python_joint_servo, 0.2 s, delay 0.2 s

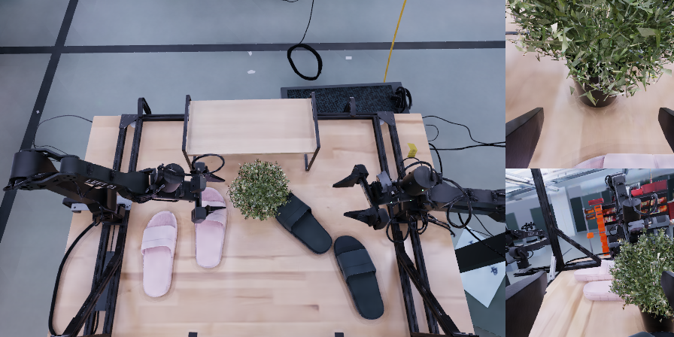R joints -6 4 1 8 -16 14, -21 -217 226, -17 98 10, 96 18 -21, 80. L joints 9 77 19 29 3 1, 37 110 107, 6 -88 -48, -100 -8 1, 80. Camera -293 3 1050, 40 1 -92, 0 -100 -2
right.servo_j([-0.110, 0.065, 0.011, 0.145, -0.282, 0.238])
right.gripper.move(0.080)
left.servo_j([0.151, 1.343, 0.327, 0.504, 0.053, 0.021])
left.gripper.move(0.080)

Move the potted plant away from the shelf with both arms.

right.servo_j([-0.126, 0.269, 0.059, 0.203, -0.269, 0.191])
